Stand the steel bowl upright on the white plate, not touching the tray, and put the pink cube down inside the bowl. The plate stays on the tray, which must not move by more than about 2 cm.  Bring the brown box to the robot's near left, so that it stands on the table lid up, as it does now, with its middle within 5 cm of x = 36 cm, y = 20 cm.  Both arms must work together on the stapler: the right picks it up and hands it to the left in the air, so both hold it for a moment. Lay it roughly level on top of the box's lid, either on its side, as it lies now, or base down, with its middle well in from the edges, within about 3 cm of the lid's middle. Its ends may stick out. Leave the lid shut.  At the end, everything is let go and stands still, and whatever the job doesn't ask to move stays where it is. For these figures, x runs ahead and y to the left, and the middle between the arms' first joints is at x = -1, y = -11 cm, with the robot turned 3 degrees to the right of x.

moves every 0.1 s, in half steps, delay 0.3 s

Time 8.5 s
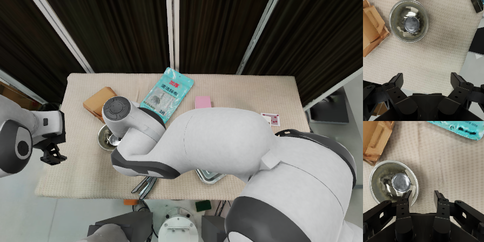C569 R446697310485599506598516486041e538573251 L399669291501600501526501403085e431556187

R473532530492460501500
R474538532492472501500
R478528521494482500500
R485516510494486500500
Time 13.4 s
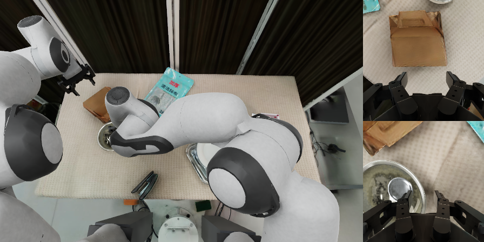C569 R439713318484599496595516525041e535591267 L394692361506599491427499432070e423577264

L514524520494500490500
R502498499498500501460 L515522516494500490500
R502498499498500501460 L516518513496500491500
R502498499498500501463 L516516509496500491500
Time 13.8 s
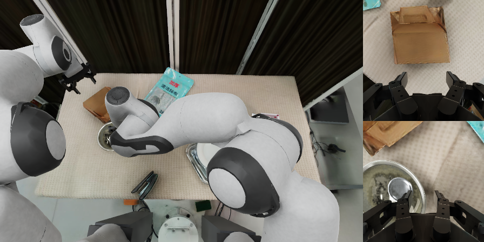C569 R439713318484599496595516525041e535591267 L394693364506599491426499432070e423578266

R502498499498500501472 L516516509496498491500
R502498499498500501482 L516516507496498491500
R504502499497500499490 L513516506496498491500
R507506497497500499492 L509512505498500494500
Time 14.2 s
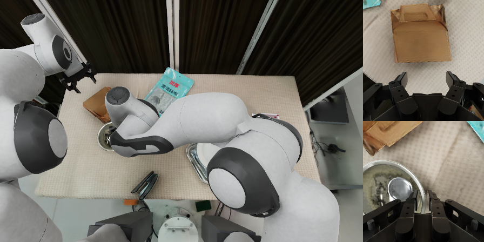C569 R439713318484599496595516525014e535591267 L394693365506599491426499433070e423580267

R505504496499500498492 L503506503
R505504496499500498492
R505504496
R505504496 L502496499
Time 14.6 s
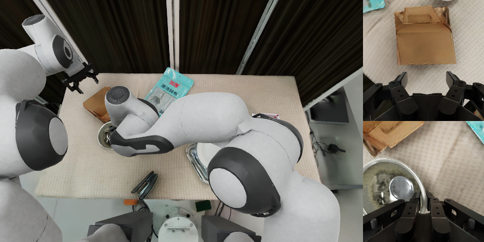C569 R439713319484599496595517525009e535591267 L396696366510599490427501432070e422581269

R505504496 L501496497
R505504496 L501498497
R505504496 L500498496
R505504496 L500498496
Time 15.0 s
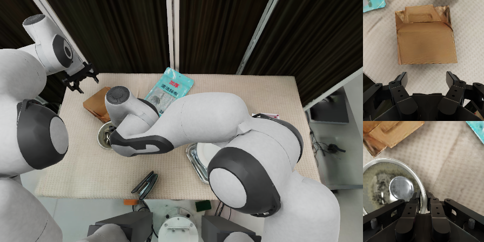C569 R439713319484599496595517525009e535591267 L396695366511599490426501432070e422582269

R505504496 L500498496
R505504496 L500498496
R505504496 L500498496
R505504496 L500498496
R505504496 L500498496
R505504496 L500498496
R505504496 L500498496
R505504496 L500498496
R505504496 L500498496
R505504496 L500500496
R505504496
R505504496
R505504496
R505504496
R505504496
R505504496
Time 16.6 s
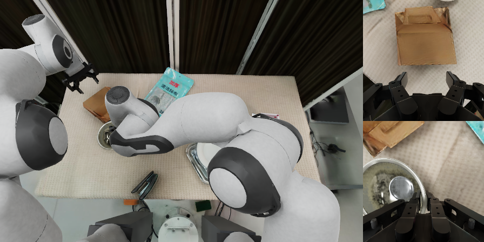C569 R439713319484599496595517525009e535591267 L396695366511599489426501432070e422582269

R505480496 L494518507
R505458496 L487536511
R517436495 L482564516
R526414494 L478588521
R545404493 L481602523
R565404490 L488608524
R559422487503496503492 L493582526
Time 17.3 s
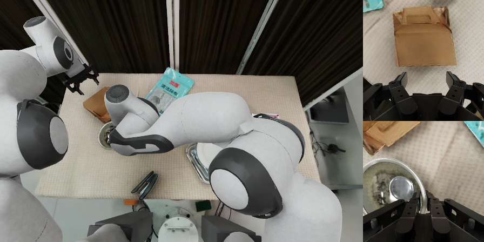C569 R440711318485599495596515524009e536590266 L395698365511599488426500432070e421583270

R571442483503496501492 L502564523
R578458480503496501492 L506546521
R582466478503496503492 L509538518504502499500
R589470480506496504492 L516530513504508499500
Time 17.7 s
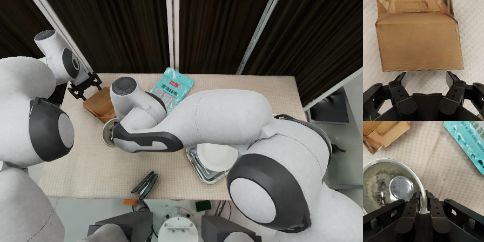C569 R448702318485599494596516523009e542583262 L394711364510599487426499433070e421588274

R591470481509496505492 L521526509504512499500
R592472483509496505492 L525524503504516500500
R563472486509496505492 L519520503504512500500
R563474486508498503492 L520516501504518500500
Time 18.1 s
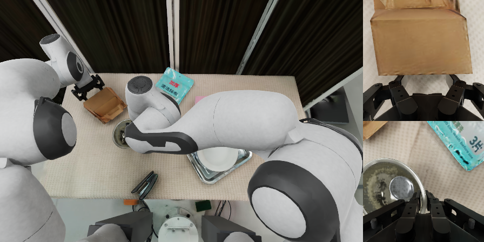C569 R461701316486599492596515523009e549577258 L396715364510599487425499434070e421590275

R566474487509498505492 L523512498503526503500
R577474487509498505492 L528508495503532503500
R559476492510496505492 L522506496503524503500
R566478493510498503492 L523502493503526503500
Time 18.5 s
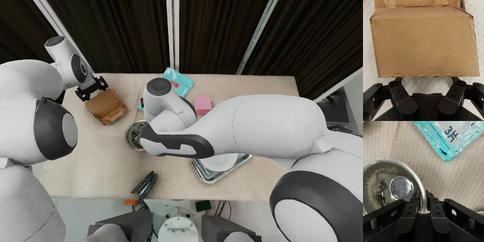C569 R474700314486599492596515523009e555572253 L400717363511599487420501440070e421590275

R569478490510498503492 L524502490504530505500
R579478488510498503492 L525500488504534505500
R562480493512496502492 L520500490504526505500
R567482495512496502492 L521500487503528503500
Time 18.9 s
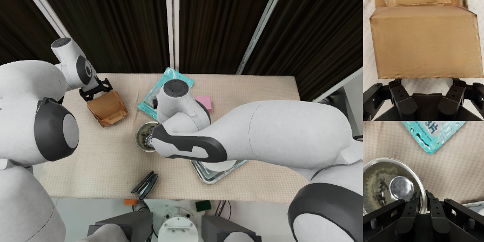C569 R485700313485599491596516523009e559569248 L404717362510599486413502450070e422589274

R571482494512496502492 L522500485503530503500
R581482492512498502492 L523502482503536503500
R565484496511498500492 L518502486503526503500
R571486496511498500492 L519502482504526505500
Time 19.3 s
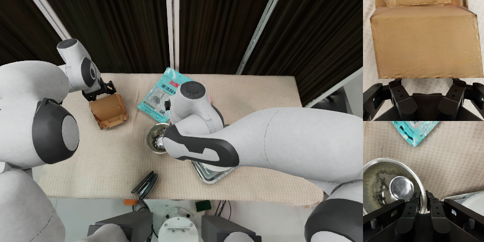C569 R496699311485598491596517524009e562565243 L408717360508599485407502463070e424587273

R573486495511498500492 L517500478504528505500
R584486495511498500492 L519500473504532505500
R568488499512498497492 L515500479503524503500
R573490499511498496492 L512500471503520503500
